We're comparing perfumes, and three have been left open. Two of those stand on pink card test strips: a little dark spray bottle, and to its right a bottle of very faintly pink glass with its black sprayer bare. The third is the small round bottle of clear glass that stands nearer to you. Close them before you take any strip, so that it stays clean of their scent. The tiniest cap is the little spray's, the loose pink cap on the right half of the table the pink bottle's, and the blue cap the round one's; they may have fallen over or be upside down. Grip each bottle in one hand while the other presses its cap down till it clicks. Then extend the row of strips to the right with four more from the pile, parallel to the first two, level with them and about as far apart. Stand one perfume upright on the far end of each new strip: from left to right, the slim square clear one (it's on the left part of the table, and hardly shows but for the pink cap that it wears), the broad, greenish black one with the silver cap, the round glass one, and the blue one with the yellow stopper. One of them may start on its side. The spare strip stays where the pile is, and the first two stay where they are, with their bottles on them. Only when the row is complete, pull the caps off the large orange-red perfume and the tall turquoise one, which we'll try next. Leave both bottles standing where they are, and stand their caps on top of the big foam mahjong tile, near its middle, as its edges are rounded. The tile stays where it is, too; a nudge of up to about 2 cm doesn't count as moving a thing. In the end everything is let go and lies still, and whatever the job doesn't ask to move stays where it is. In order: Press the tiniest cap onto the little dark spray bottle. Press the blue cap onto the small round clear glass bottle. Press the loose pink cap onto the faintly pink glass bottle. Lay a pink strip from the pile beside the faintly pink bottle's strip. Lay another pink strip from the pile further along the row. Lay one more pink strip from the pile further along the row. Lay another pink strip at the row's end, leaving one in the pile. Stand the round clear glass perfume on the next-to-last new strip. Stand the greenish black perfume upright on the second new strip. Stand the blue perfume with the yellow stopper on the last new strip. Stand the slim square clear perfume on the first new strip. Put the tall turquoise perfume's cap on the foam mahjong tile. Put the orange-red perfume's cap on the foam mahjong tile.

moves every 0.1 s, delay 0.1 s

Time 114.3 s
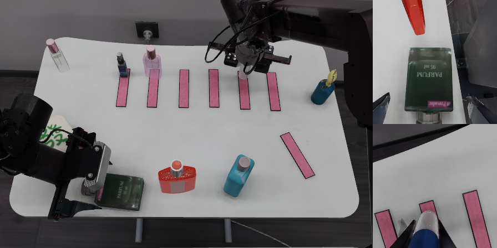C562 R536660370510593536596500472025 L463660297564577493489500401087

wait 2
R501502501
R501505501
R501506501
R501507501
R502507500
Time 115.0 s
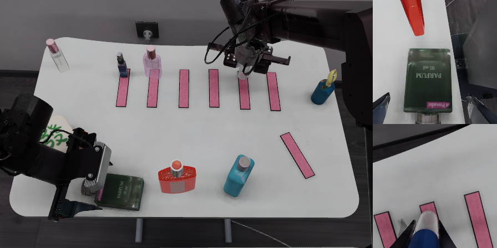C562 R536661370510593536596500472025 L463659297564576492488500401087

R502507499
R502507499
R501507499
R502508497498499499490
